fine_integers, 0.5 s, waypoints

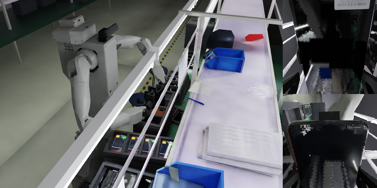R 425 101 473, -1 100 0, 3 0 100, 78. L 455 115 477, 1 -100 0, -1 0 -100, 88. Camera 921 -1433 1603, -30 77 -56, 93 36 0
42476,10104,47294,-167,-22039,-21979,7784,45541,11518,47707,-269,22182,-22200,8847

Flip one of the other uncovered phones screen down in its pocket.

42291,11132,46901,-28,-23172,-20671,6426,45062,16494,47690,-940,21825,-21800,9000
